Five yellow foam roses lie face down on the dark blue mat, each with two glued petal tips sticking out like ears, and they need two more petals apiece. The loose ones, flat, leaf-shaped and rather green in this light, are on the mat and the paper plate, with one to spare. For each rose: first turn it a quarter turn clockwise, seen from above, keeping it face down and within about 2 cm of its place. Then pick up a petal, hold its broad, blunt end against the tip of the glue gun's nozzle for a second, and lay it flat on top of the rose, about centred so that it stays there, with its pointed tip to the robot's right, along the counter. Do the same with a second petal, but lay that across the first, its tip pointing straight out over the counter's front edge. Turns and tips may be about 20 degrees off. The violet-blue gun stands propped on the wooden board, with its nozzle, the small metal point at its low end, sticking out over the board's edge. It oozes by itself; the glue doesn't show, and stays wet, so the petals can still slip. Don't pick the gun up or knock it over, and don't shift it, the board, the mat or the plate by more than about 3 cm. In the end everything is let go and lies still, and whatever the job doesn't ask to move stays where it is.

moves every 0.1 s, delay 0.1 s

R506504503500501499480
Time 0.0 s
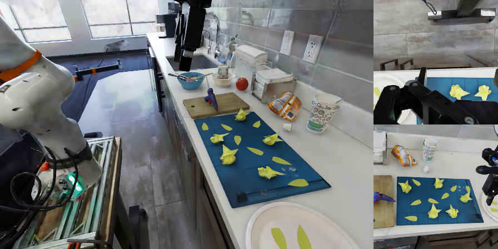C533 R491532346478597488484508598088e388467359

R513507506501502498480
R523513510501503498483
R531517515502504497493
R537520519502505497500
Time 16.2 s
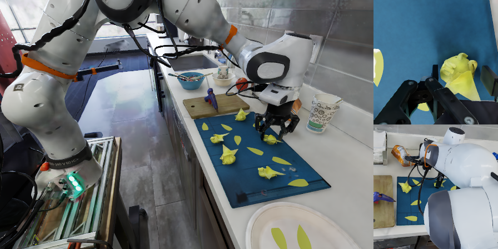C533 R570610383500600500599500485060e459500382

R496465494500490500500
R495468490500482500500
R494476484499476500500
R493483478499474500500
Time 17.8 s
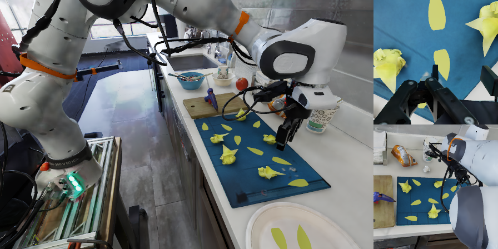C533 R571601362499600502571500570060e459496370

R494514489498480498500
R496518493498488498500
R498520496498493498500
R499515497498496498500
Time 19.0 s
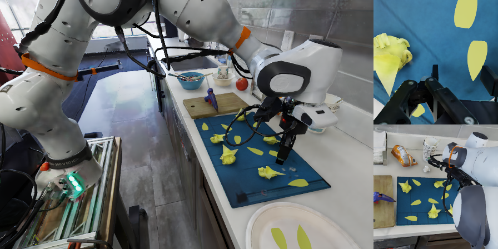C533 R570611359498600501555500583060e461499368

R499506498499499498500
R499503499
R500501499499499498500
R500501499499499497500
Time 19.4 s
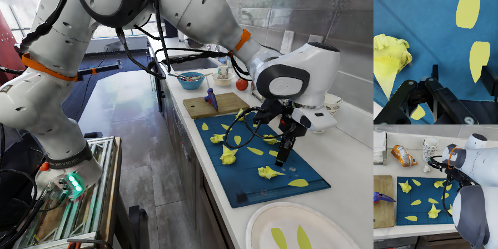C533 R570613358498600501556500583060e462500368

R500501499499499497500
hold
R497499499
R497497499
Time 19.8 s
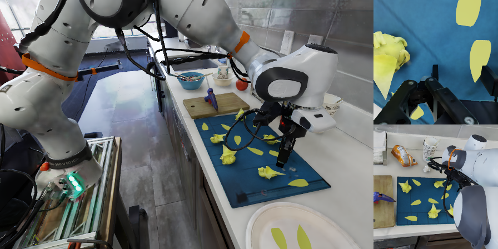C533 R571614358500600501555499584060e462499367

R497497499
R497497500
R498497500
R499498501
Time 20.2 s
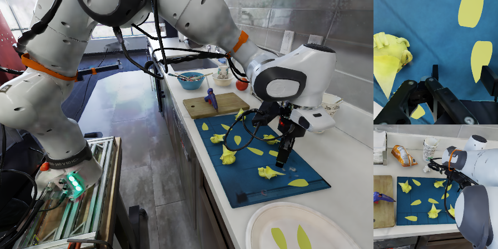C533 R570613358500600500554499584060e461499367

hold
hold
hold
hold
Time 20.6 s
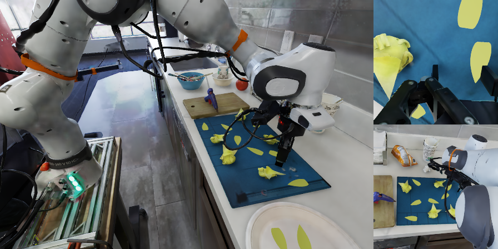C533 R570613358501600501555499584060e460498367

R501495502
R501489503
R501488510
R501490516
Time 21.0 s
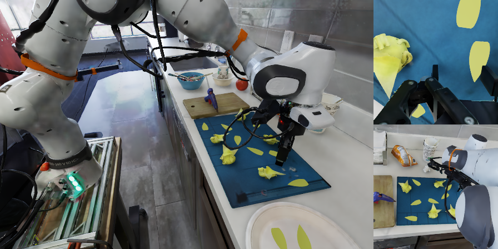C533 R570612359501600501555499584060e460498367

R499493519
R498497515
R497501511499501502500
R497503507
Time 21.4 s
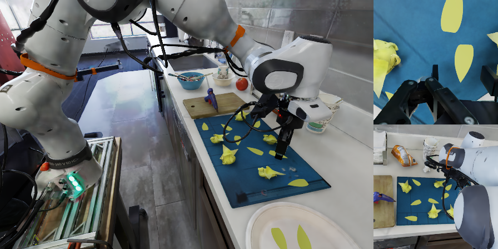C533 R571610363502600501555498584060e459497368

R497505506
R498506506
R499508504
R500510503
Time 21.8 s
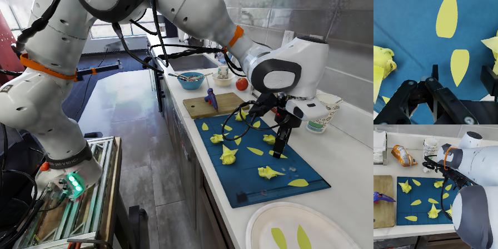C533 R570610365502600500556499583060e459497369

R500510501
R501509500
R503507500
R504506500
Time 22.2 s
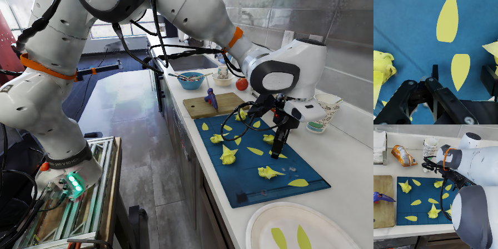C533 R569612366501600501556499583060e459497369

R504505501
R504505501
R505503500
R505501499
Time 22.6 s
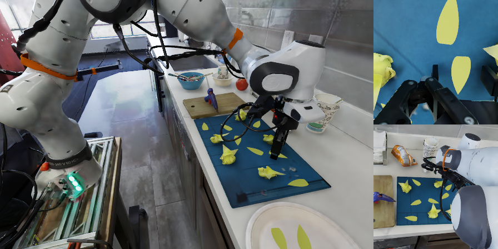C533 R569613366500600500556500583060e460497369

R505500498
R503499498
hold
hold
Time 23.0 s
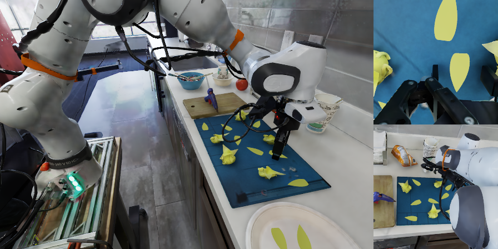C533 R570613366501600500556500583060e461498370

hold
R498500501
R498500501
R498500501
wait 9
R500500500501501500485
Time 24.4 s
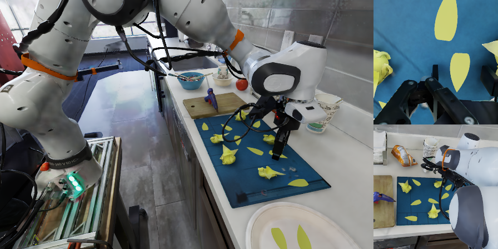C533 R570613366500600500556500583060e461499370

R500501500501501500485
R500502500501501500488
R500502500
R500503500
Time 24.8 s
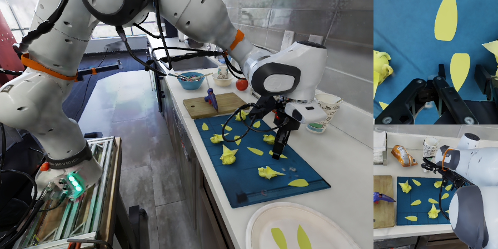C533 R570613366500600500556500583045e461499370

R500504500
R500504500
R500504500
R500504500
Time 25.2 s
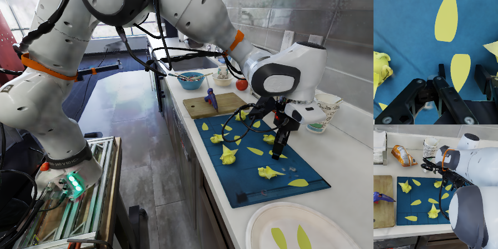C533 R570614366500600500556500583045e461499370

R500500500
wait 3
R500500500500500500460
R500500500500500500460
R500500500500500500460
R499501500500500500468
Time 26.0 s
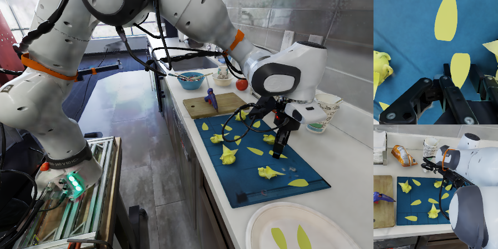C533 R570613365500600500556500583028e461499370

R500502501500500500476
R500502502500499500476
R500494502500499500476
R500486502
R499474503
R498462504500500500490
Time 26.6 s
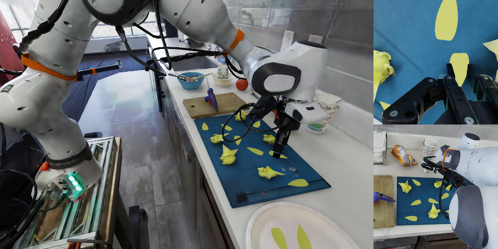C533 R570613366500600500556500583024e460498370

R491458512500504500490
R484459519500509500490
R476469527499511500490
R470479532499513501490
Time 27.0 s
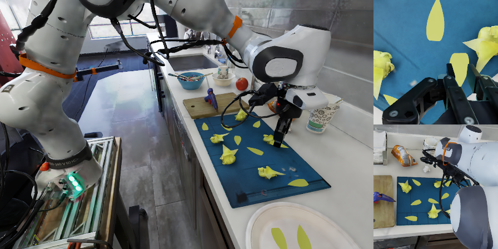C533 R569603370501600501560499580024e457494371

R466487534499513501490
R465492533498513501490
R465493531498513500490
R467494530498513499490
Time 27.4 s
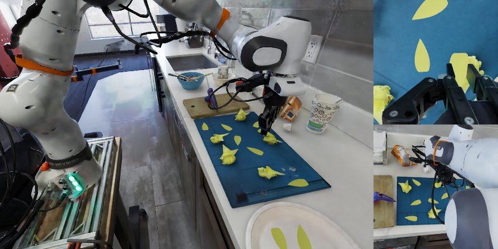C533 R561600382498600502571500571024e452489375

R469493529498513498490
R469493529498513497490
R470493529497513497490
R470493529497513497490
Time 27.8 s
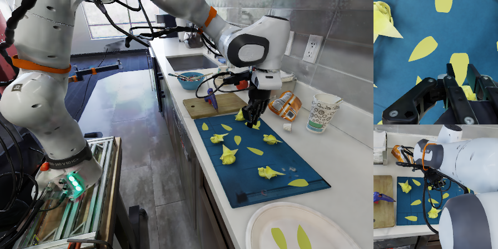C533 R553600394497600502580501560024e446486378

R470493529497513497490
R471493529497513497490
R471493529498513497490
R472494529498513497490
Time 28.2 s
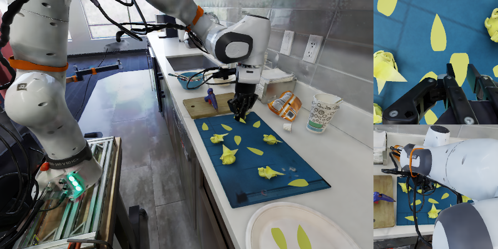C533 R544600406497600502588502548024e441483380

R472495529498513497490
R473497530498513497490
R475502529498513497490
R478506525498512497490
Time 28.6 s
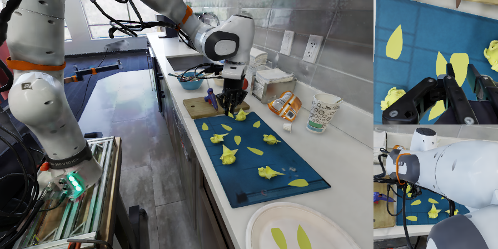C533 R536601417497600502594502535024e437481383

R485505516498508496490
R491509508498505496490
R496511502498503496490
R498513500498502497490
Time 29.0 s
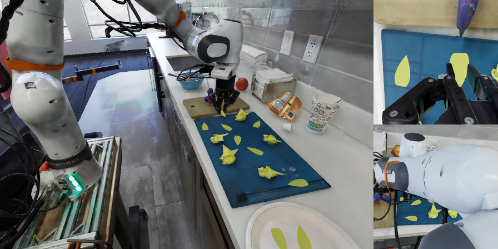C533 R531604424497600501597502526024e436480385

R501509499499501497490
R503510500499500497490
R504509501499500497490
R504510502499500497490
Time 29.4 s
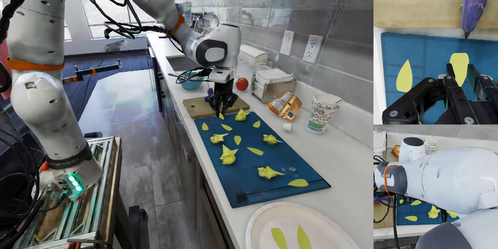C533 R529607423497600501597502524024e436481386

R504510502499499497490
R504507502499499497490
R504507502499499497490
R504507503
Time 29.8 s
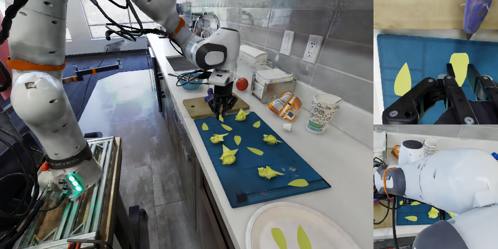C533 R529610423498600500597502524024e437482386

R504506503
R503504502
R503502502
R504500502
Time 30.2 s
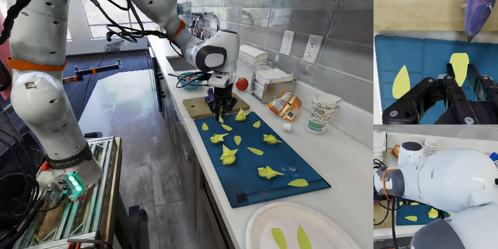C533 R529612424498600500597502524024e438482387

R504500502
R504500502
R503500501
hold
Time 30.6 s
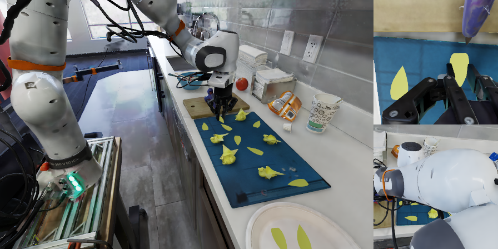C533 R530612424499600500597501524024e438482387

hold
hold
hold
hold
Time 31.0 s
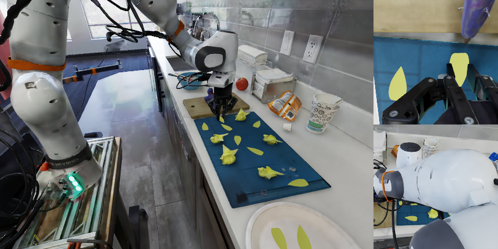C533 R530612424500600499597500525024e438482387

R499499502
R498499506
R497499509
R497499509
R497499509
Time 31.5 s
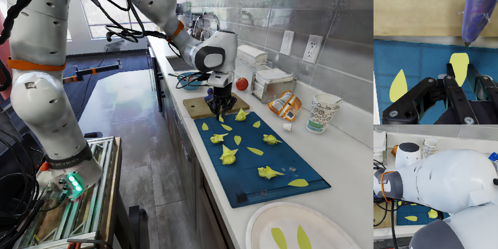C533 R530612426500600499597500525024e438482387

R498499509
R498499508
R499499507
R500499505
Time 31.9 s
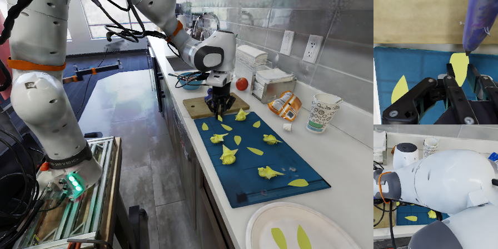C533 R529612428500600500597500524024e438482388

R501499503
R501499502
R501499502
R501499502
R501499502
